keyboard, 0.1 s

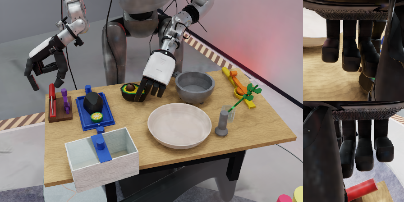R -344 631 883, 14 81 -57, -98 3 -19, 46, tips 6 78 205, -10 178 199, -14 78 131, -32 79 122, -51 87 115. L -33 672 896, -65 73 23, 34 0 94, 45, tips -54 -82 192, -71 -179 185, -50 -79 119, -66 -78 108, -83 -83 96. Camera 874, 0 62 79, 100 0 0

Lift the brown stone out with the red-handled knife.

R> d2 s2 x4 L> x20
